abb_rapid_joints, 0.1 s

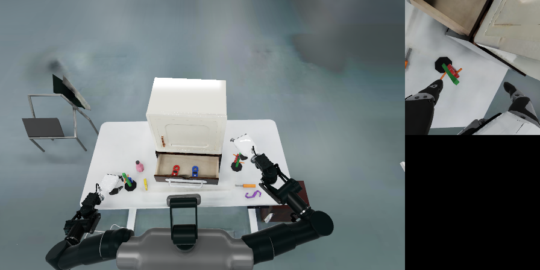R joints 45 -61 53 111 -102 20 -12, 461 -206 299, 42 18 -89, 77 45 46, 78, tips 11 92 203, 9 193 210, -5 121 139, -23 127 137, -41 133 146. L joints 8 47 -70 -78 115 16 -16, 366 391 48, 32 -35 -88, 93 -7 37, 23, tips 4 112 199, 6 164 204, 14 120 137, 31 123 129, 49 129 136. Camera -140 -47 1267, 57 0 -82, 2 -100 1
T_ROB_R: MoveAbsJ [44.8,-61.3,52.7,110.7,-102.0,20.0,-11.6], vmax, fine, tool0;
T_ROB_R: g_MoveTo 77.7;
T_ROB_R: Set_thumb [10.5,91.7,202.9];
T_ROB_R: Set_index [9.2,192.5,210.4];
T_ROB_R: Set_middle [-5.0,120.9,138.9];
T_ROB_R: Set_ring [-22.8,127.0,136.7];
T_ROB_R: Set_little [-41.0,133.0,145.7];
T_ROB_L: MoveAbsJ [8.5,46.9,-70.2,-77.6,114.9,16.2,-16.0], vmax, fine, tool0;
T_ROB_L: g_MoveTo 22.6;
T_ROB_L: Set_thumb [4.4,111.6,199.1];
T_ROB_L: Set_index [6.0,163.6,203.6];
T_ROB_L: Set_middle [14.4,119.6,136.7];
T_ROB_L: Set_ring [30.7,123.1,129.3];
T_ROB_L: Set_little [49.3,128.9,136.0];

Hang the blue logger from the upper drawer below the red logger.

T_ROB_R: MoveAbsJ [40.2,-68.8,56.0,121.4,-109.7,17.5,-5.0], vmax, fine, tool0;
T_ROB_R: g_MoveTo 82.4;
T_ROB_R: Set_thumb [10.5,91.9,203.0];
T_ROB_R: Set_index [9.1,192.2,210.5];
T_ROB_L: g_MoveTo 27.9;
T_ROB_L: Set_thumb [4.4,112.0,199.0];
T_ROB_L: Set_index [6.1,163.1,203.5];
